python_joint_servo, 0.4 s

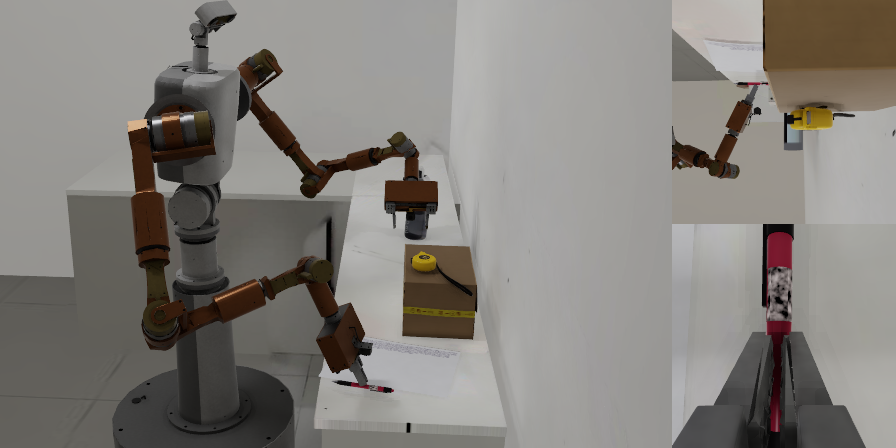R joints 104 -58 -97 -107 28 84 39, 500 -468 45, 42 -7 -91, -15 -99 0, 2. L joints 47 86 -78 -80 -73 77 -123, 602 131 194, 0 -87 -50, 100 0 1, 84. Base. Head -10 50. Camera 576 -1908 934, -9 94 -34, 100 9 0
right.servo_j([1.820, -1.021, -1.692, -1.861, 0.491, 1.463, 0.689])
right.gripper.move(0.002)
left.servo_j([0.816, 1.504, -1.368, -1.399, -1.267, 1.336, -2.151])
left.gripper.move(0.084)
base.move(0.000, 0.000, 0.000)
head.move(-0.174, 0.872)

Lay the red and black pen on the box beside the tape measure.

right.servo_j([1.818, -1.023, -1.696, -1.846, 0.483, 1.444, 0.689])
right.gripper.move(0.000)
head.move(-0.173, 0.870)
